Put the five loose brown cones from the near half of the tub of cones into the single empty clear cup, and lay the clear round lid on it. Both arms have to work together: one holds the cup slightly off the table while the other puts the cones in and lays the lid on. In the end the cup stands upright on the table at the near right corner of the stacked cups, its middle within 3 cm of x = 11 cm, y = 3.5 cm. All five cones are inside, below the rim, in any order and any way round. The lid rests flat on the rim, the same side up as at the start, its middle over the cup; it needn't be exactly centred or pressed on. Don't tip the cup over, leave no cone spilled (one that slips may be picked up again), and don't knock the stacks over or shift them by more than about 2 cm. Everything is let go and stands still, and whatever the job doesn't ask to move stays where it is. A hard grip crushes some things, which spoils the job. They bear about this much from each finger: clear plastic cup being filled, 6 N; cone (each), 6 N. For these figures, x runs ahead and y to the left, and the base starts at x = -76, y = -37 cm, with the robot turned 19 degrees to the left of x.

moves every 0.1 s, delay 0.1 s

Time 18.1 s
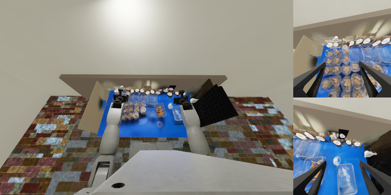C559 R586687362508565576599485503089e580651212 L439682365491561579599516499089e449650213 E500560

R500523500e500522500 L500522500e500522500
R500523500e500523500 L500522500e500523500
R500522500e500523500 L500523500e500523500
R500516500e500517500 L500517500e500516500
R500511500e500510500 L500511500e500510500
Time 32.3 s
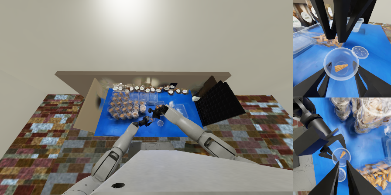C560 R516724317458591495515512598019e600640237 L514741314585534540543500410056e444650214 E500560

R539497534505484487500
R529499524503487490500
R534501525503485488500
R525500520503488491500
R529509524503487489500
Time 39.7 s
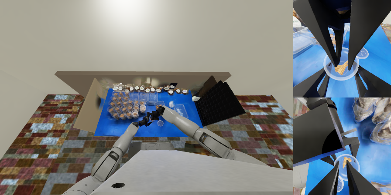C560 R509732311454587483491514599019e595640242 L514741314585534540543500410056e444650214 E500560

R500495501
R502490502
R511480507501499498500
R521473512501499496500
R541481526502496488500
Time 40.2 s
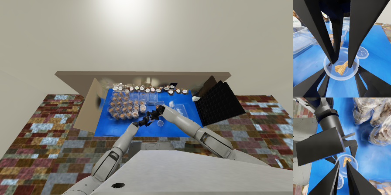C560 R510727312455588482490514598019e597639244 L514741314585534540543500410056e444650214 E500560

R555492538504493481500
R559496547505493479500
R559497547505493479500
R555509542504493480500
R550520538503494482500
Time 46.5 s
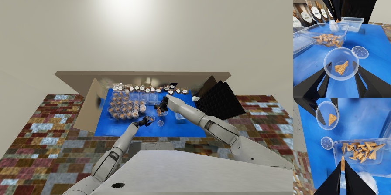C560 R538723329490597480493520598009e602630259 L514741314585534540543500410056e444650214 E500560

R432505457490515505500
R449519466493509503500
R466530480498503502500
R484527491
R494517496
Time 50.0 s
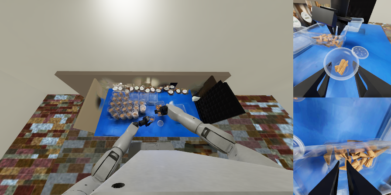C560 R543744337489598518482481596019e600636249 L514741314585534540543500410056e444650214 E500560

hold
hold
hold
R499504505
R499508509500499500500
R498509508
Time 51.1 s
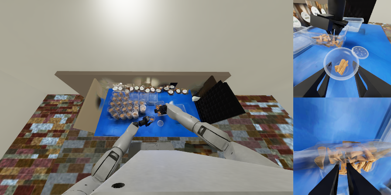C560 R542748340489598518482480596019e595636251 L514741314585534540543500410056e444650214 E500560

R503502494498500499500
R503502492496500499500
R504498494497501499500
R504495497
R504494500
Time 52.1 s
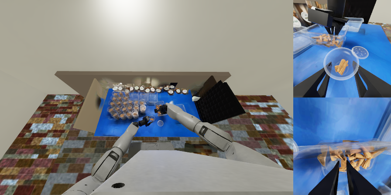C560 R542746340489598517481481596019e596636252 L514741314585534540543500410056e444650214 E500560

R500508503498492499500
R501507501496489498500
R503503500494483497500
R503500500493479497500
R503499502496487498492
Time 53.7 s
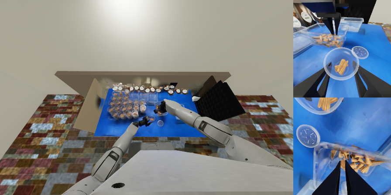C560 R540736335494600494460503592012e597631259 L514741314585534540543500410056e444650214 E500560

R507469497491518499500
R505481496494511500500
R502491497497504500500
R501498497
hold
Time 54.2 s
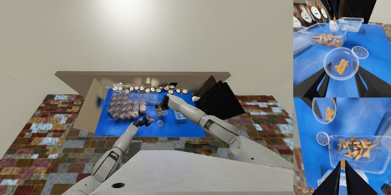C560 R543723335493598484481514597012e603629260 L514741314585534540543500410056e444650214 E500560

hold
hold
hold
hold
hold
hold
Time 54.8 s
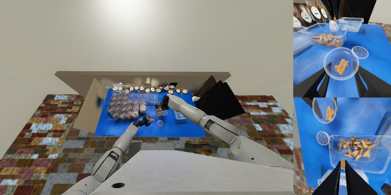C560 R543723335493598484481514597012e603629260 L514741314585534540543500410056e444650214 E500560

hold
R491501495498501501500
R482500489497503503500
R463500476494505505500
R444500465491506508500
R432500459490506510500
R429502457489506510500
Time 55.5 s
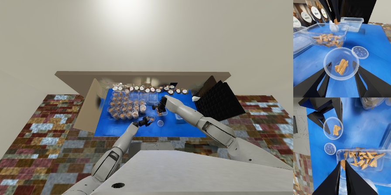C560 R530723325484596476489522597012e599632257 L514741314585534540543500410055e444650214 E500560

R447516467492504506500
R464529479496502503500
R483526491
R494517496
R499508500501500501508
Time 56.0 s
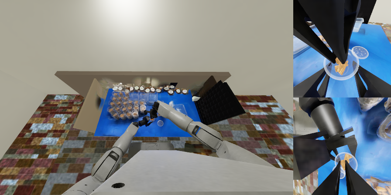C560 R510731312476592468491531595012e586638253 L514741314585534540543500410055e444650214 E500560

R499504502501500501508
R499501501500500500505
R498501500
R498501501
R499501501
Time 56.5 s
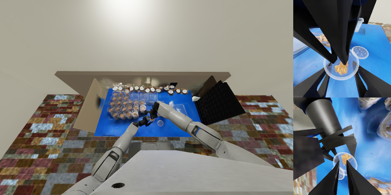C560 R510732313476592468491530595019e586638253 L514741314585534540543500410055e444650214 E500560

R500495502
R502490502
R511480507502499499500
R520473512504499498500
R540482527511497494500
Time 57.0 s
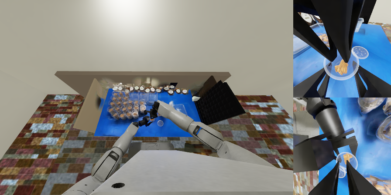C560 R511727313476592468490530595019e589637253 L514741314585534540543500410055e444650214 E500560

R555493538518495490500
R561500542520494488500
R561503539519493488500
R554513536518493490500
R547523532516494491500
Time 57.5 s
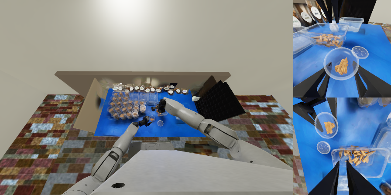C560 R535724331493600497484502599019e602632255 L514741314585534540543500410055e444650214 E500560

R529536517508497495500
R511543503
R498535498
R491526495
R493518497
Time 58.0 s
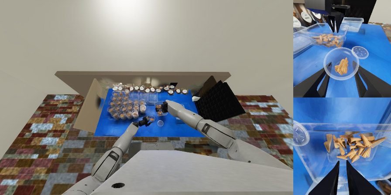C560 R547739339500600508480492598019e600633255 L514741314585534540543500410055e444650214 E500560

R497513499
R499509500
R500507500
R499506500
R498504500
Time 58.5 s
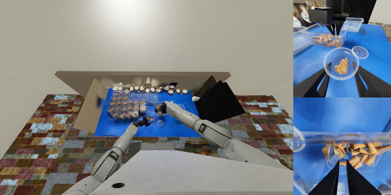C560 R546744338500600508480492598019e596634255 L514741314585534540543500410055e444650214 E500560

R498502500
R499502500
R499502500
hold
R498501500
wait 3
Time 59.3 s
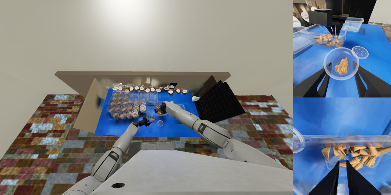C560 R545744338499600508480492598019e595634255 L514741314585534540543500410055e444650214 E500560

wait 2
R499500499499499500500
R499500498497497500500
R498499497494494500500
R497497499493491500500
R495495502492490501500
R495494501491489501500
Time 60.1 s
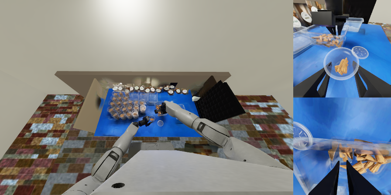C560 R544745335498600498470501595019e594633258 L514741314585534540543500410055e444650214 E500560

R496496501492491501500
R497498501494493500500
R498500501496495500500
R498500500497496500500
R499502500498497500500
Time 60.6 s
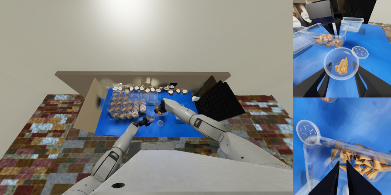C560 R542743335498599486457512590019e590631263 L514741314585534540543500410055e444650214 E500560

R499504500
R499504500
R500505500
R500504500
R501504500
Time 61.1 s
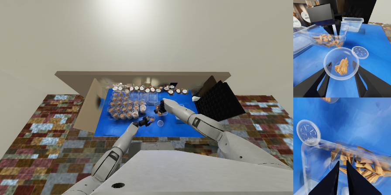C560 R542745335498599485455513589019e588631264 L514741314585534540543500410055e444650214 E500560

R501502500
hold
hold
hold
R501501500
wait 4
R500504503499499500500
R500508505499498500500
R498508505
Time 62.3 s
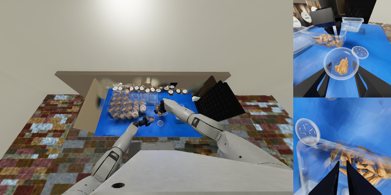C560 R543746335498599484455514588019e587631264 L514741314585534540543500410055e444650214 E500560

R495507504
R496506502
R499505501
R499504501
R500503501
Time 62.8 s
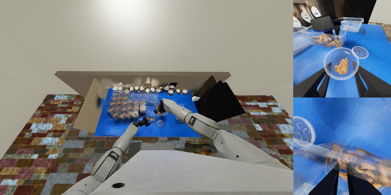C560 R542749336498599483454514588019e582631266 L514741314585534540543500410055e444650214 E500560

R499502501501499500491
R498501501501499500491
R499501500500499500495
hold
hold
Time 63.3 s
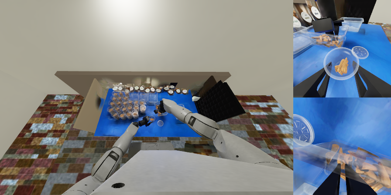C560 R542749336499599484454514588011e582631266 L514741314585534540543500410055e444650214 E500560

hold
R500499501500504500500
R501497501500508500500
R505478500500512500500
R509460499500513500500
R512452495499514500500
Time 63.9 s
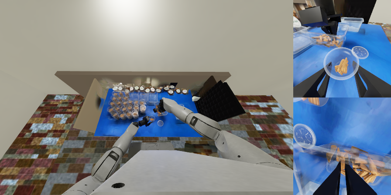C560 R540742337497599485463513592011e586631265 L514741314585534540543500410055e444650214 E500560

R511451492498515500500
R505465490498510501500
R501478491499506501500
R499492494499503501500
R500500493
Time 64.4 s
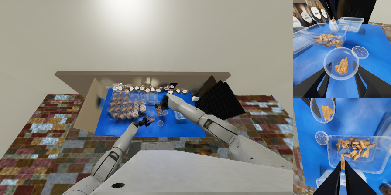C560 R542723335493599484480514597011e602629261 L514741314585534540543500410055e444650214 E500560

R501503496
R502503498
R502502498
R502502498
R502502498
R502502499
hold
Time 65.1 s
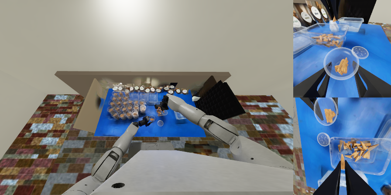C560 R542723334493598484480515597011e602629260 L514741314585534540543500410055e444650214 E500560

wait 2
R493501495499503500500
R485500489498505501500
R467501476494510502500
R451499467492513504500
R437502461491516505500
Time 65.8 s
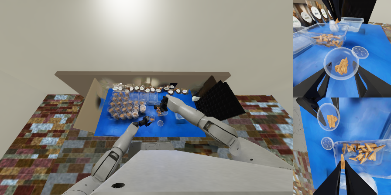C560 R537723329490597479492520598011e600631257 L514741314585534540543500410055e444650214 E500560

R434505458490517505500
R452519468493510503500
R469529480498502502500
R486524492
R494514497
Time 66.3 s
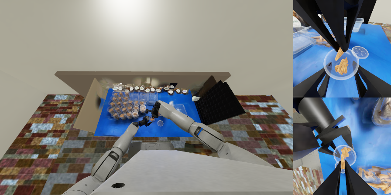C560 R514730313480594471507531595011e589638251 L514741314585534540543500410055e444650214 E500560

R498505503500501500509
R498502504500501500509
R496500503501500500506
R496499502
R497499503
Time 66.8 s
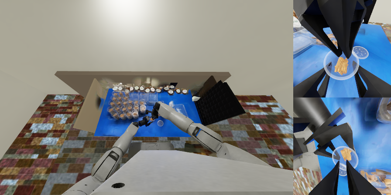C560 R515733313481594471508531595018e587639250 L514741314585534540543500410055e444650214 E500560

R498500503
R500491503
R502481503
R515475499505507503500
R530475495510514504500e540507453
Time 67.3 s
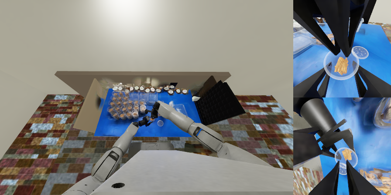C560 R513727314479594473508529595018e589639249 L514741314585534540543500410055e444650214 E500560

R546490480514522506500e543514417
R552505464518528507500e534516388
R548512458522534511500e518517364
R551511460528542514500e502513346
R555530465526539512540e495510362
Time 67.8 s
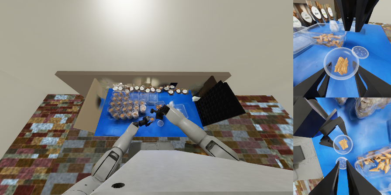C560 R524723312467594494528515595018e599642229 L514741314585534540543500410055e444650214 E500560

R560550466523536510540e489508378
R555558467519530507540e485507400
R547564467514525505532e482506421
R538558470510519504520e483505442
R526550473505513502507e485504463
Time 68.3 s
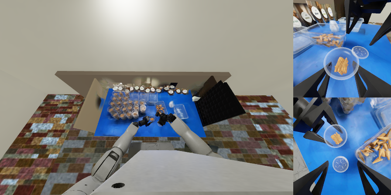C560 R534733310460589522550500587080e597645207 L514741314585534540543500410055e444650214 E500560

R510533477499506501500e490503482
R496514490
R493500505
R498501505
R500501502
